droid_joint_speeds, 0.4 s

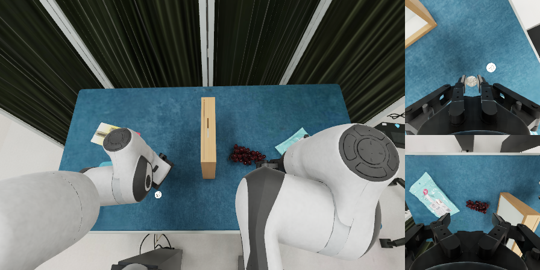R joints -22 -48 34 -157 30 123 121, 362 -163 296, 20 2 -98, -9 100 0, 85. L joints 1 -1 -7 -161 -16 158 81, 363 210 67, -3 -10 -99, -89 46 -2, 23. Camera 193 10 867, 40 6 -92, 9 -100 -3

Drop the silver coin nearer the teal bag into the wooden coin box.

[0.00, 0.00, 0.00, 0.00, 0.00, 0.00, 0.00, 0.00, 0.04, -0.01, 0.19, 0.37, -0.68, -0.75, 0.45, 1.00]
